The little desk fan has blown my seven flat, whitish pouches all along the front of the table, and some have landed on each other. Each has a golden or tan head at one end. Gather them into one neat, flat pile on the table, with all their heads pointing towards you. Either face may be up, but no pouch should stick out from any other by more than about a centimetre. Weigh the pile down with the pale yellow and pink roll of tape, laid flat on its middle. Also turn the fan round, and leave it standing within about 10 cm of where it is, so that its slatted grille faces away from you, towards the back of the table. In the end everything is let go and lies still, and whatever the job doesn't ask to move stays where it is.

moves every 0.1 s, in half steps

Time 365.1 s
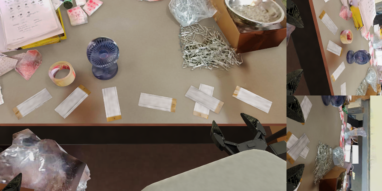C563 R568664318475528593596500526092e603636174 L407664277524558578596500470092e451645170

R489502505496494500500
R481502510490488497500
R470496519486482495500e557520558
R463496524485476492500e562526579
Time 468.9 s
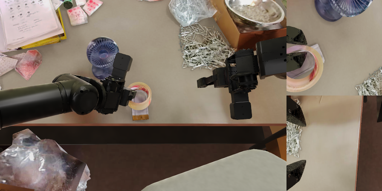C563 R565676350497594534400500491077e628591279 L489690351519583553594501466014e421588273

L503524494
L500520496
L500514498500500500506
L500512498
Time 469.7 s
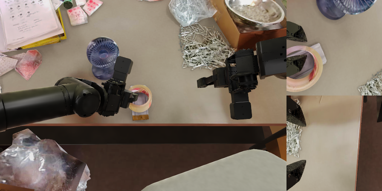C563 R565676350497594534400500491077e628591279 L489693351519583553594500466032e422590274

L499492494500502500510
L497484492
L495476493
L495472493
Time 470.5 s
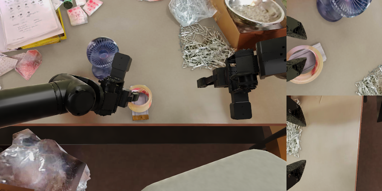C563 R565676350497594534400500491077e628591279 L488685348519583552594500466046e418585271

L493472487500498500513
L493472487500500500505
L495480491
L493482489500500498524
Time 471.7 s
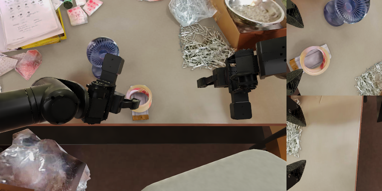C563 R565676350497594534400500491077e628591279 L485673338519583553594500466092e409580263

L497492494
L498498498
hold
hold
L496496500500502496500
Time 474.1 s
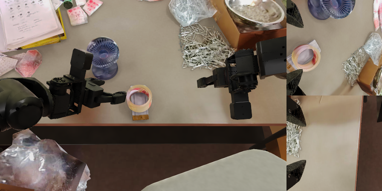C563 R565676350497594534400500491077e628591279 L480666346550567555583482447092e400585251

L476466614521504494500e517530528
L466466621521504492500e521538528
L454472618521502492500e523544526
L441484609519500492500e524550524
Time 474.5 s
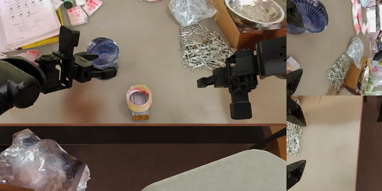C563 R565676350497594534400500491077e628591279 L472660369555556562580486441092e404593256

L431498592515498493500e524554521
L418516572509496493500e524556517
L416530552505496492500e523554510
L416542532500494496500e521550506
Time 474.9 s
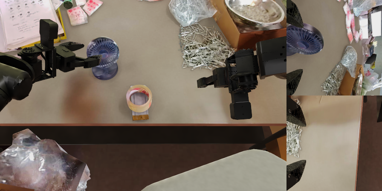C563 R565676350497594534400500491077e628591279 L456665381557550565580487441092e408603258

L428546515498494496500e518542502
L445538507496494496500e514532501
L468526501e508520501
L492506503e504508500
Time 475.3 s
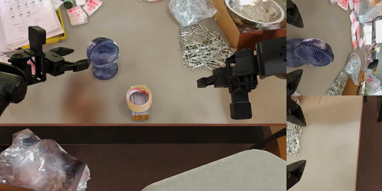C563 R565676350497594534400500491077e628591279 L446672382555551566581485443092e411609258

hold
L504496502
L502498502
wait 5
L506506505499498494500
L509514511495498487500
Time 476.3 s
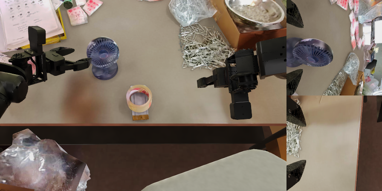C563 R565676350497594534400500491077e628591279 L447672383557549566581482444092e412610260

L513520513495498487500
L510518517497496492500
L513516515497498494500
L507508511
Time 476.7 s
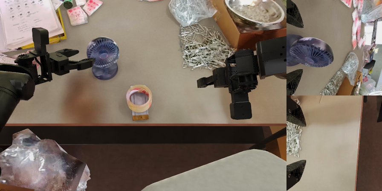C563 R565676350497594534400500491077e628591279 L449676386559547565580475445092e418612264

L507504511
L507504513
L513508513
L511508513
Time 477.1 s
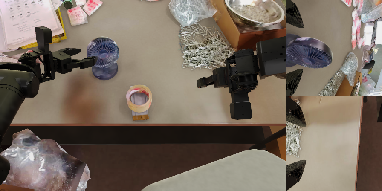C563 R565676350497594534400500491077e628591279 L451677388559547565580475446092e421613266

L507506509
L505504507500500502495
L505504507500500502495
L507506509
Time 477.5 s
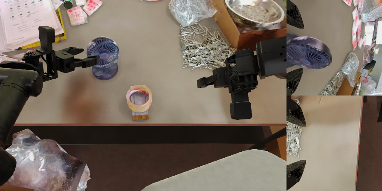C563 R565676350497594534400500491077e628591279 L452678390559547565580476446089e424613268

L507506509
L505504507
L505502507
L503504506
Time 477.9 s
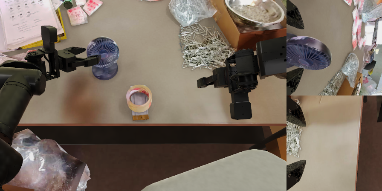C563 R565676350497594534400500491077e628591279 L453679391559548565580476446087e427614270

L506504505
L502502502
L502502504
L503502506
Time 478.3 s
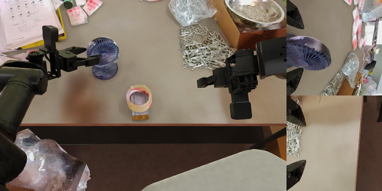C563 R565676350497594534400500491077e628591279 L454680392559548565580476446087e428614271

L505502507
L506502505
L504504504
L502504504
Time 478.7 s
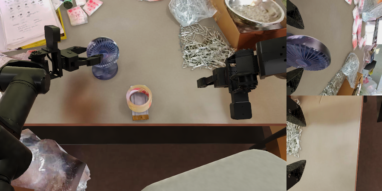C563 R565676350497594534400500491077e628591279 L455681393559548565580476446087e431614272

L502500502500500500479
L500498502500500500479
L498498500500500500465
L498498500500500500475
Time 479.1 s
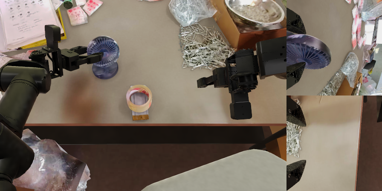C563 R565676350497594534400500491077e628591279 L456680393559547565580475445060e432614273

L496498500500498502472
L496498500500498500479
L498500498500500500481
L496500500500500500481
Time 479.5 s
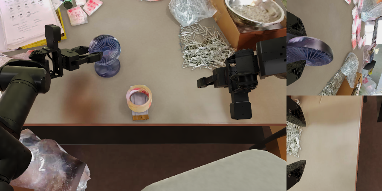C563 R565676350497594534400500491077e628591279 L456680393559547566580476446055e430614272

L498500500500500500482
hold
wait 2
L496498498500492500490
L495494493500486500490
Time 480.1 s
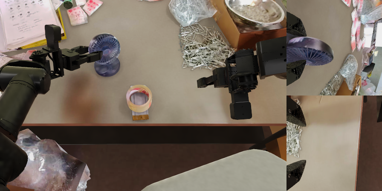C563 R565676350497594534400500491077e628591279 L455679393556547568583476449053e427614270

L494496481500480500490
L492494479500472500490
L497496474500470498490
L499496474500470498490
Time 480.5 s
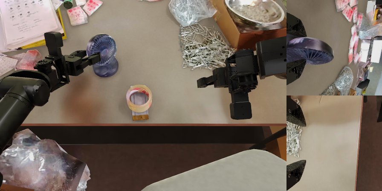C563 R565676350497594534400500491077e628591279 L453679390539548579592476469051e416617259

L498498476500468498490
L496498476500468498490
L498498476500468498490
L502498476500468498489
